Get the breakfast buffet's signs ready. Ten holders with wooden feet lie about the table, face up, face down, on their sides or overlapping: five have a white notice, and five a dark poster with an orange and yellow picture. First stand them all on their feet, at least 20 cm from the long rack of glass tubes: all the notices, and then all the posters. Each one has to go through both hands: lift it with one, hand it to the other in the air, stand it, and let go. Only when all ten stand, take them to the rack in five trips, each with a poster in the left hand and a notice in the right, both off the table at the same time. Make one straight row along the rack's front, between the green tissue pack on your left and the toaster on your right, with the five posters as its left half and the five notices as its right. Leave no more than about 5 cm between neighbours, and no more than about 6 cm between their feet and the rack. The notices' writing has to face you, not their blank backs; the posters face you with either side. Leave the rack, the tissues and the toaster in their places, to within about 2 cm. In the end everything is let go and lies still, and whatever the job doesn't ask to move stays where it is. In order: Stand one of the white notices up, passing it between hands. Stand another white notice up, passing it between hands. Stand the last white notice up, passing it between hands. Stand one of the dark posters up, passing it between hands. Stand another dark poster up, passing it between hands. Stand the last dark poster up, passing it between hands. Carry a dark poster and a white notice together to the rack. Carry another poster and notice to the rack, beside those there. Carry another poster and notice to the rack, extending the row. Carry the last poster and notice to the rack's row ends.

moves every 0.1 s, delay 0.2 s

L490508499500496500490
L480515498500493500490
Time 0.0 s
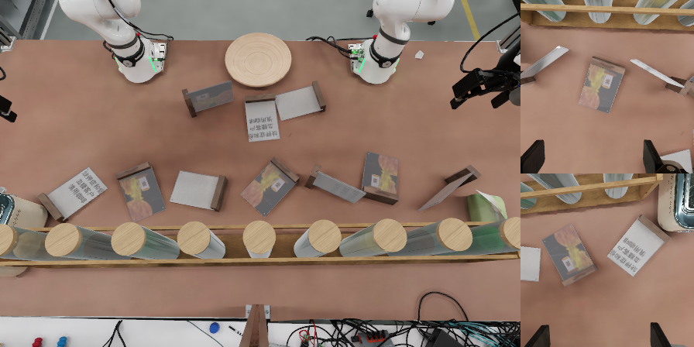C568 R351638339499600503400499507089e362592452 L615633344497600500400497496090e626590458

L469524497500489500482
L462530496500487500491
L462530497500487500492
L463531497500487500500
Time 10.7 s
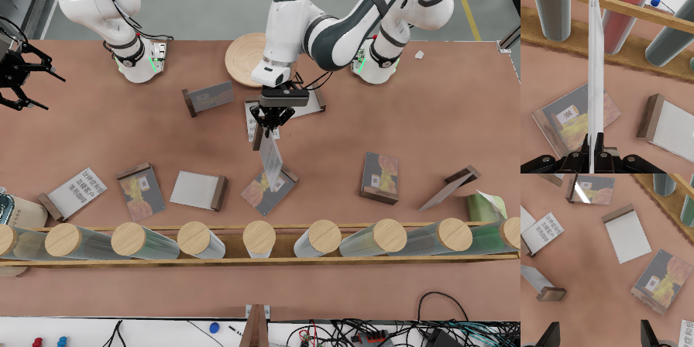C568 R377643359541591504453525415075e359589474 L504686356487587452403479487007e607595451

R527497531495483489500 L480470531489515500493
R527497531496482489500 L479471532489515500493
R527497531496482489500 L478472532489515500493
R527497531496483489500 L479473531489515500493
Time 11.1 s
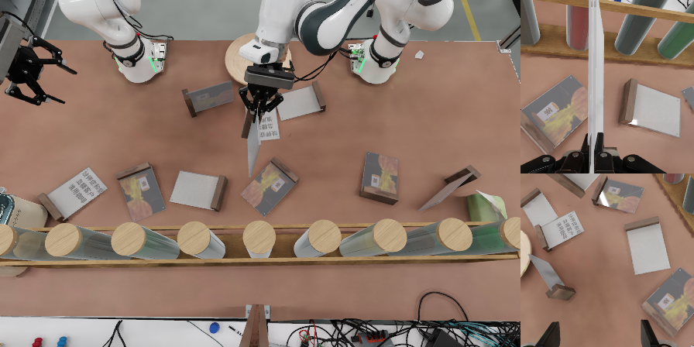C568 R384644365547588508470524408075e358589477 L494682366479583448403478505007e607593454

R527497530495483489500 L478473531489515500493
R527497531495482489500 L477474531489515500493
R526496531495483489500 L478474530489515500493
R526496531496483489500 L476475531489515500493
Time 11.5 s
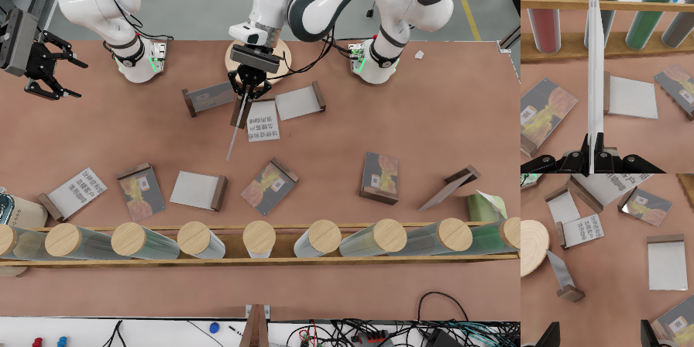C568 R391645370551585514488523403075e357590479 L484679376470579446405480523007e607593457

R526496531496483489500 L475476531489515500493
R525496531496483489500 L475477530489515501493
R525496530496482489500 L474478530489515501493
R526496531496482488500 L472479530489515501493
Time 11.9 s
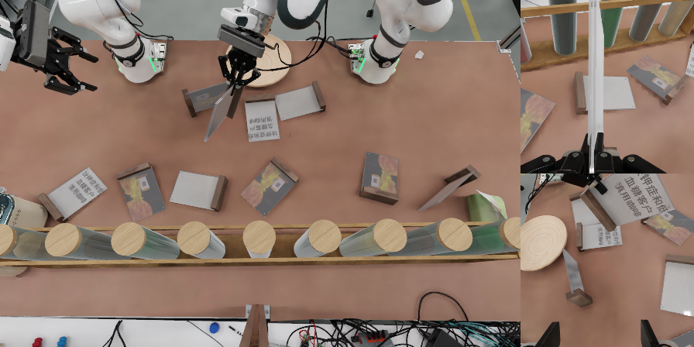C568 R397645376554582520506519402075e356590480 L475677387462574445410483540007e606593458

R525496530496483489500 L471481529490515501493
R525496530496483489500 L468482529490515501493
R525496531496483489500 L465482529491515501493
R524495531496483488500 L464482527491515501493
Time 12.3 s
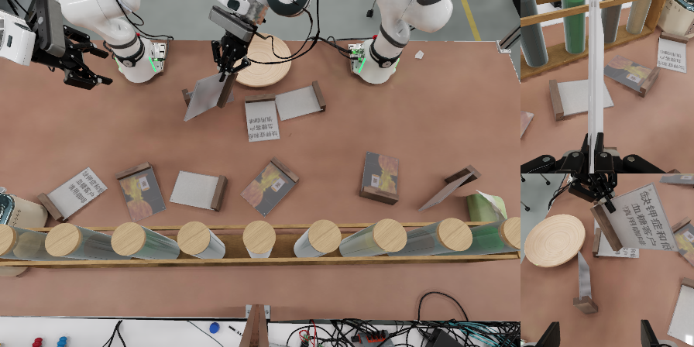C568 R404646382556579527525515404075e355590480 L467674398453570446418488556007e605593459

R523495530496484489500 L463482525491515501493
R521495528496485489500 L466482522491513502493
R519494526497487490500 L469483518492511502493
R516494523498489491500 L474483514493509502493
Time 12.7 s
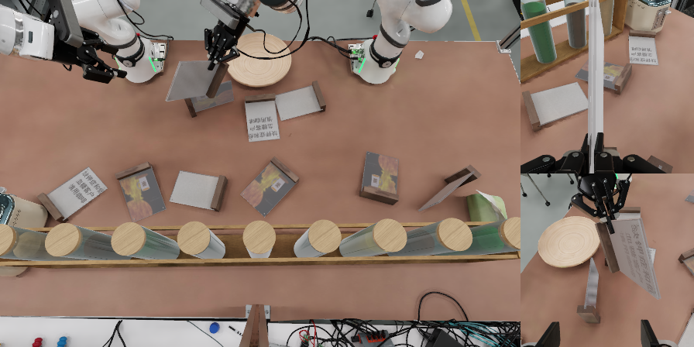C568 R410647387556576534542509410075e355590480 L458674408445566449428493569007e602594458

R512493520498492493500 L480483509495507502493
R510493518499494493500 L483482506495506502493
R509493516499495494500 L485482504495505503493
R508493516499495494500 L486482503496504503493
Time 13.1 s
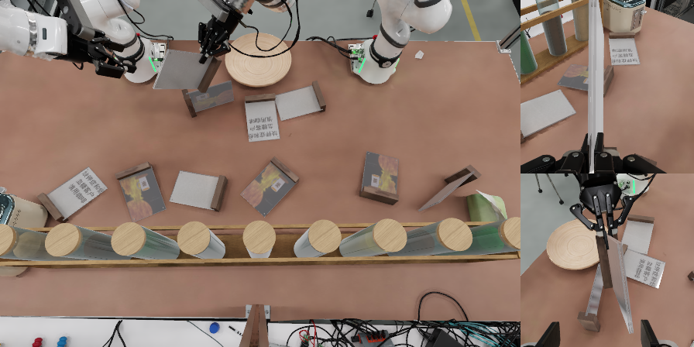C568 R414648391555574538551506414075e354590480 L452674413440564452435497576007e599596456

R508493516499495494500 L487483504496504503493
R508493516499496494500 L487483504496503502493
R508493515499496494500 L487483504496503502493
R508493515499496494500 L487483504496503502493
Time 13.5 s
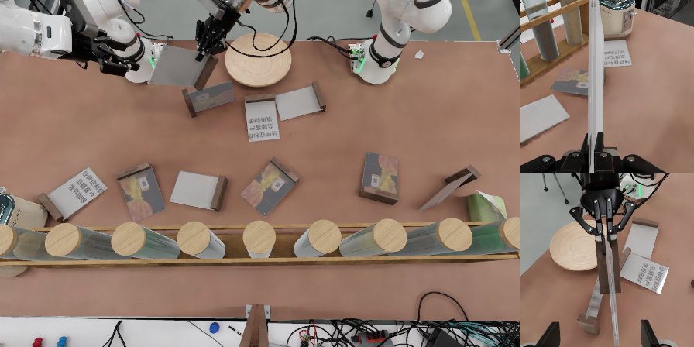C568 R415648392555573540555504417075e354590480 L449673415438563453439498579007e598596456

R507493514499497495500 L489483502496502503493
R506492513500498495500 L492483499497501503493
R505492513500498495500 L494483498498500503493
R504492512500499495500 L495483497498500503493
